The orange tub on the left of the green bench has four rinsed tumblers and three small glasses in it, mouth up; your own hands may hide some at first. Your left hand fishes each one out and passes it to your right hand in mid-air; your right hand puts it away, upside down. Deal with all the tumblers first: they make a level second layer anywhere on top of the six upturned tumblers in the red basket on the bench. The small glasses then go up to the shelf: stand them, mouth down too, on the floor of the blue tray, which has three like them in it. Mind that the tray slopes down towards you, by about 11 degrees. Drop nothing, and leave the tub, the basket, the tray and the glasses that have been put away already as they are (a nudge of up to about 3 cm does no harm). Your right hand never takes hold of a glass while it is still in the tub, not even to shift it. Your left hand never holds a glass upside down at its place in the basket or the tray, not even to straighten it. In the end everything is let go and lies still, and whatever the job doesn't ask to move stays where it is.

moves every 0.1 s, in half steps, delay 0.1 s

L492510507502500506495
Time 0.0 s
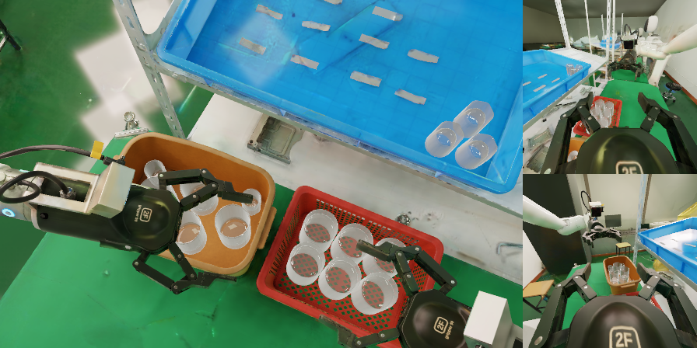C568 R522631267415513552553506585096e593620166 L501631276598512482483496402096e379624250

L485518512502500512495
L471536524504500522500
L459548533506502528500
L473530524505500518500
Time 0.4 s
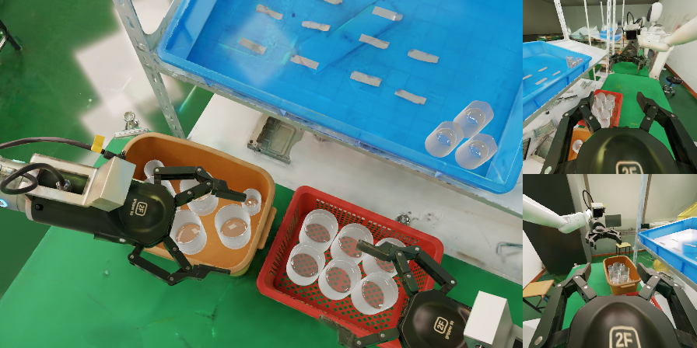C568 R522631267415513552553506585096e593620166 L497636279596523482483496402092e379620253

L474530521505500519500e492458518
L463546527506502528500e498446527
L464536535506500526500
L465540531506500526500
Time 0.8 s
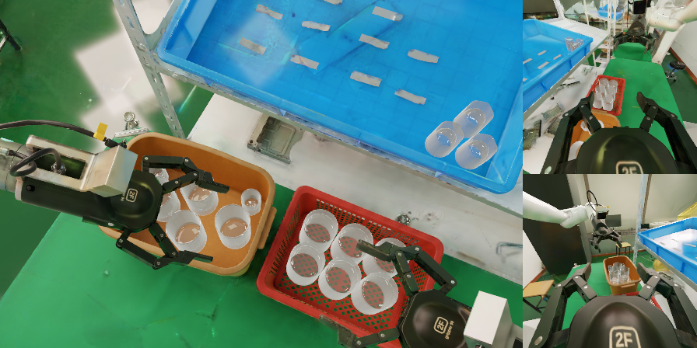C568 R522631267415513552553506585096e593620166 L491643284590539483483497402092e379612258

L461546532507500529500
L467538526505502524500
L468538528506502526500e511456524
L462548530507502529500e512448525
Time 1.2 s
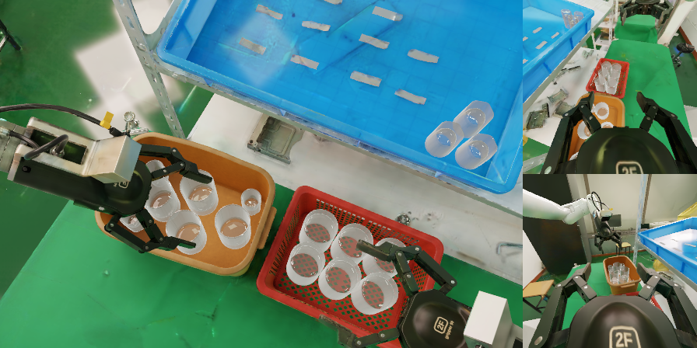C568 R522631267415513552553506585096e593620166 L484652290581556484482498402092e382606264

L467534532507500523500
L467536530506500526500
L462546530505502530500
L470538527506502526500
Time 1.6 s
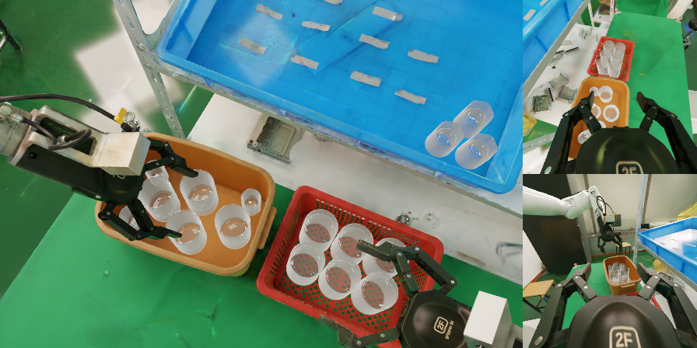C568 R522631267415513552553506585096e593620166 L476661296569571487482499402092e386598268

L467538526506502526500e519462516
L462546530507502529500e522458519
L469536531507500523500
L471538531507500523500
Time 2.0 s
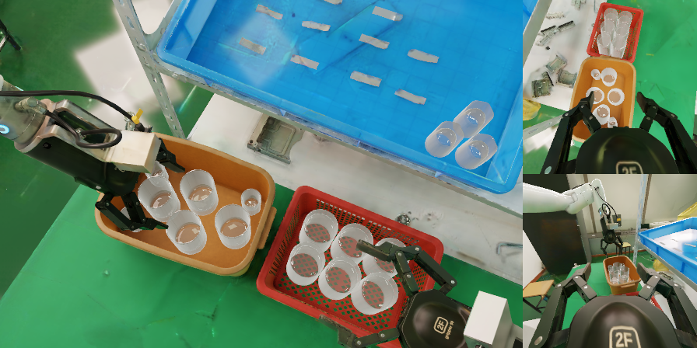C568 R522631267415513552553506585096e593620166 L469669302554584489481499402092e391591272

L462546534507500529500
L469540529506502526500e535470519
L470540527505502524500e534470517
L469540529505500524500
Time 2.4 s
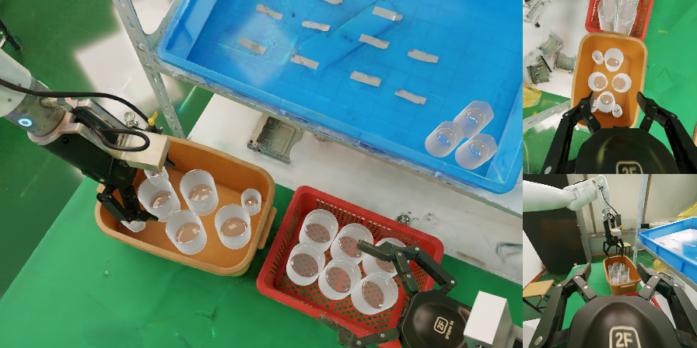C568 R522631267415513552553506585096e593620166 L462678308537592493481500402092e397587276

L472538526504502522500
L480528521504502516500
L485524517504500511500e517484504
L487522511504500509500e512482504
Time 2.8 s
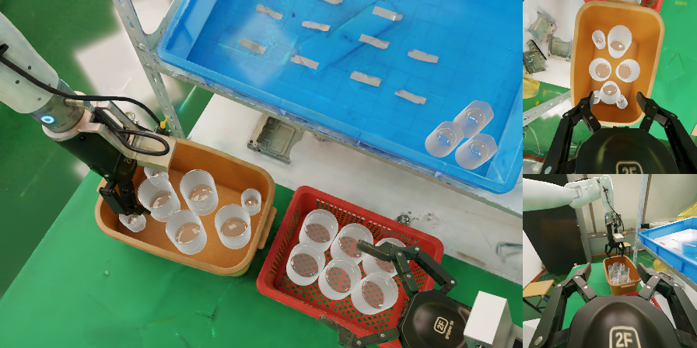C568 R522631267415513552553506585096e593620166 L456685313524597495480500402092e403585278

L493516509502500506500
L497514508500500506500
L494514507
L493514505502502506500
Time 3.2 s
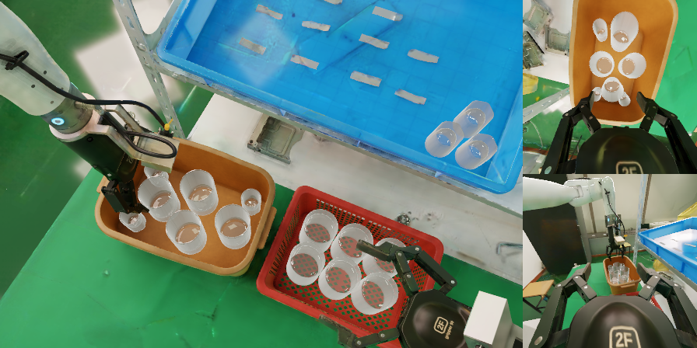C568 R522631267415513552553506585096e593620166 L454688314520598496481500402092e405583279

L490514506
L493514505500500504500e511486502
L495510504e511482502
L504500505
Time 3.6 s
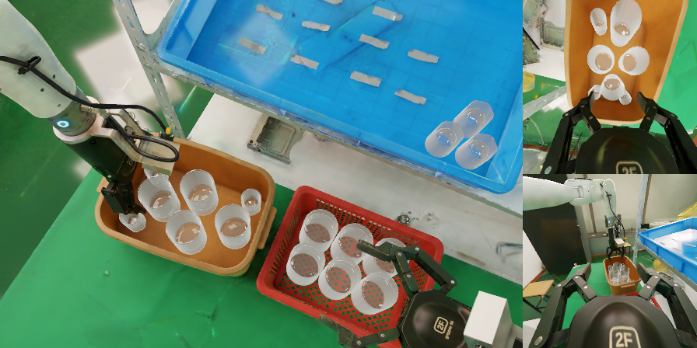C568 R522631267415513552553506585096e593620166 L452691315516599496480500402092e407583279

hold
hold
hold
L500510504
L498522507
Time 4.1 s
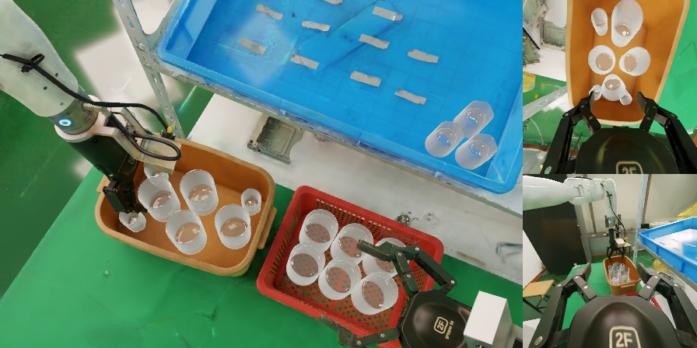C568 R522631267415513552553506585096e593620166 L453691316517599497480500402092e408582280

L497542503
L498556501
L497556499
L497548499
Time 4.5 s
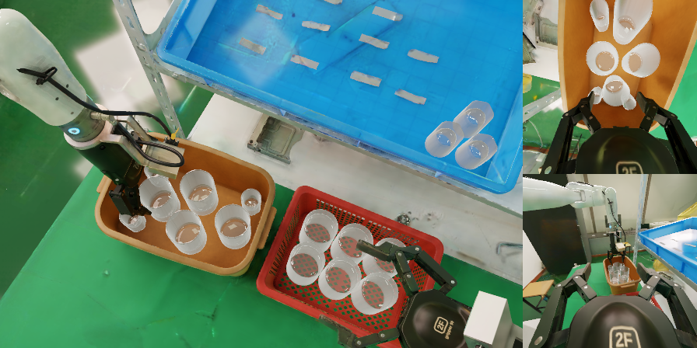C568 R522631267415513552553506585096e593620166 L453700316517599497480500402092e408586280

Re507486495 L498534501
Re507484495 L498526501
L498514501501500502460
L497506499501500502460
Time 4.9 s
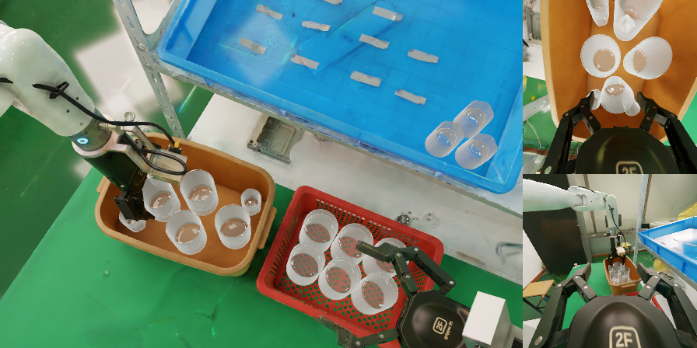C568 R522631266415513551552507585096e594618166 L452706317516599497481500402086e409590280

L500502500500502500460
L500500500500500500460
L500500500500500500460
L501500497500500500460
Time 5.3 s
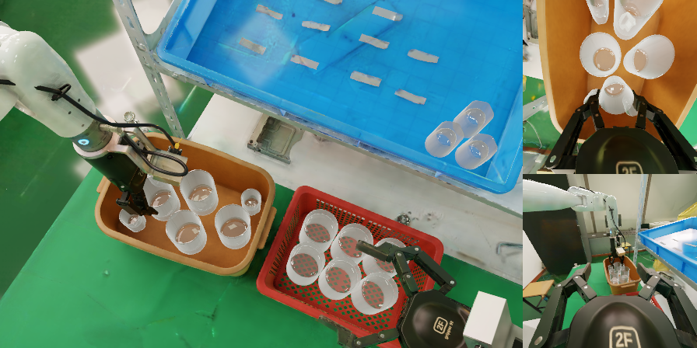C568 R522631267415513551552506585096e594618166 L452706317516599497480500402066e409590280

L499484498
R499500498 L500468500
R499500496501500502500 L498446501
R498500494 L499432498
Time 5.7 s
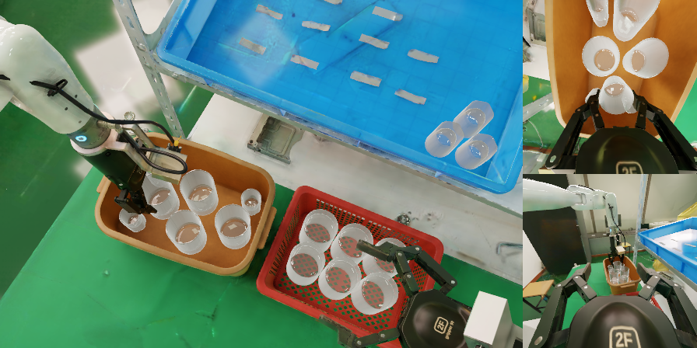C568 R522631267415513552553506585096e594618166 L452702317516599497480500402066e409588280

R498502494 L500442500
R498500494503498501500 L503444497499500498490
R500500494 L505434492497498497490
R498500494501500504500e502494495 L510424492496498495490
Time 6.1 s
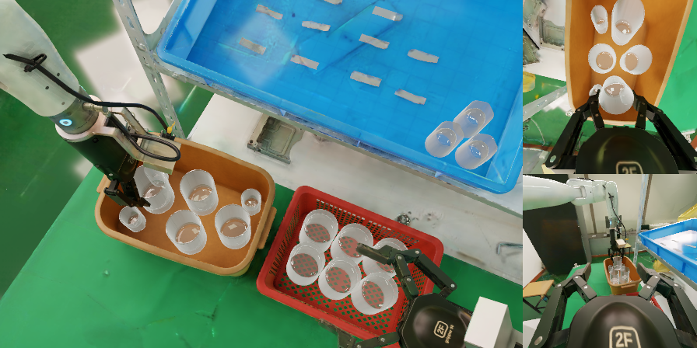C568 R522631266415512551552505585096e594618165 L452690316516599496480500402066e408581280

R497500497 L509450495e502462495
R500504494 L519456482494496490490e498468494
R499500492501500502500 L525450471489494483490
R497502493503498503500 L528438468486494482490
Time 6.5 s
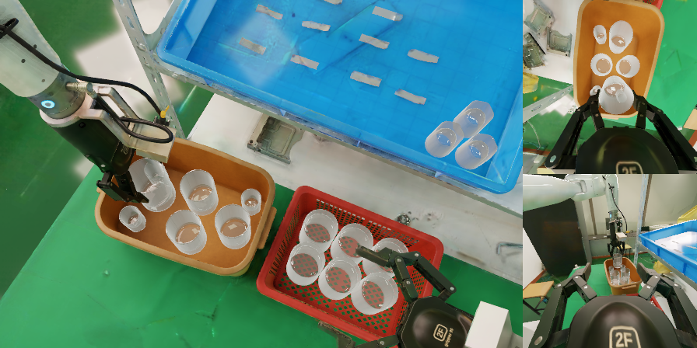C568 R521631265415510552552505585096e594618164 L455679313522597493482497402066e409575279

R498502494 L515462479492496490490
R495500493 L526468473490494485490
R496500491501500504500 L535462458483492479490
R496500491 L530464461484492481490e492494497
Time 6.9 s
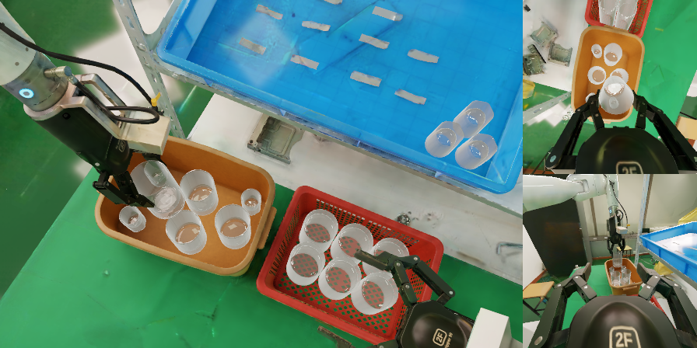C568 R521631263414508551551505586096e593619164 L460670307533594486485491402066e407573278

R498502490501498504500e500496496 L533466459483494479490
R497500486504498505500e501498497 L536464456482490475490
R498500490 L530472467486492480490
R496502489501498504500 L529472463484494481490
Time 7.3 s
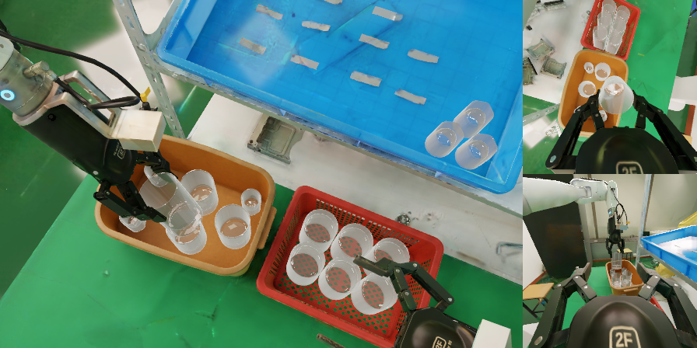C568 R521631262414504551551504586096e593619163 L467663299547585478488481402066e404573277

R496502484504498505500 L536466454480492476490
R495502487 L527472466484492481490
R495500487502498506500 L527472464484494481490
R494498485506498504500 L536464454480492476490
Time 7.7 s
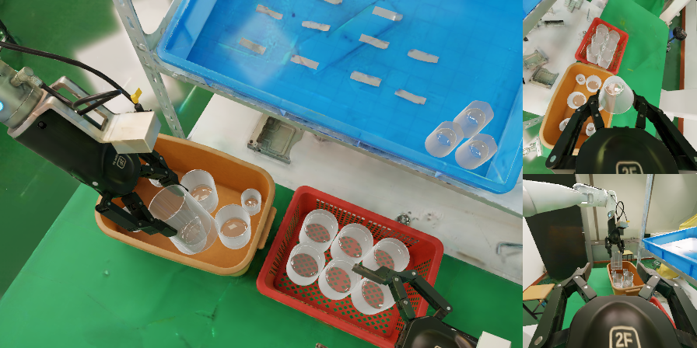C568 R520631259413501550550503587096e592620162 L473658292560575472490472405066e400574276

R495502487 L529470463484494481490
R495500487502498506500 L527470464484494481490
R494500485505498507500 L536460456480492476490
R495500487504498505500e501498497 L527468466484494481490
